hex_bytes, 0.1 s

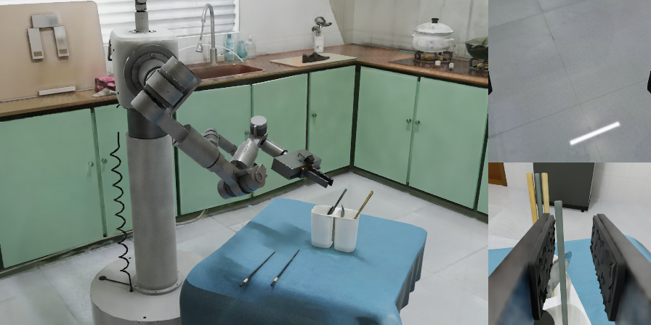R 272 698 1725, 70 24 -67, -68 -5 -73, 20. L 77 948 2474, 71 66 24, 29 4 -96, 94. Base. Camera 930, 0 34 94, 100 0 0

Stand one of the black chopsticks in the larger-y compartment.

800800800800800800C9C800800800800800800008800800800
